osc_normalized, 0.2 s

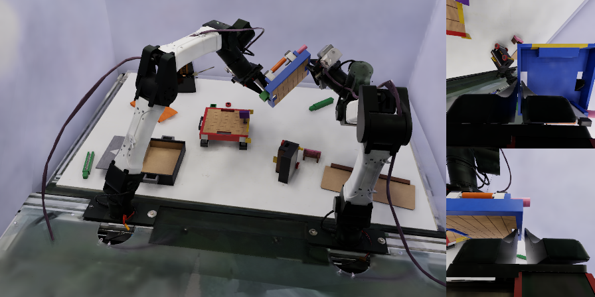R 404 -181 297, 64 72 25, 52 -65 56, 14. L 342 -62 213, 1 -63 -77, 53 -65 54, 6. Camera -714 -79 863, 77 11 -63, 14 -99 0

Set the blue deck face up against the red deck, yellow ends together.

[-0.005, -0.001, 0.005, 0.001, -0.012, 0.012, 1.00, 0.004, 0.000, 0.000, 0.000, -0.004, -0.003, 1.00]
